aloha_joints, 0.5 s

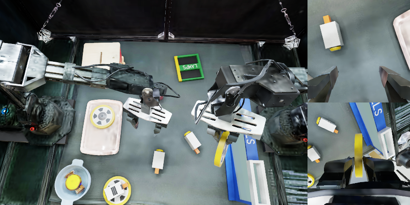R joints 5 3 -10 18 108 125, -101 -146 277, -26 -25 -93, -38 -86 34, 13. L joints 4 14 6 -18 73 -61, -46 67 118, -29 2 -96, 35 93 -8, 61. Camera -201 28 784, 36 2 -93, 4 -100 -1
[0.061, 0.252, 0.098, -0.307, 1.268, -1.060, 0.95, 0.085, 0.051, -0.167, 0.312, 1.889, 2.182, 0.21]

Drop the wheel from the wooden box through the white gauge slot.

[-0.023, 0.444, -0.098, -0.430, 1.280, -1.339, 0.95, 0.367, -0.071, -0.083, 0.102, 1.875, 2.264, 0.00]
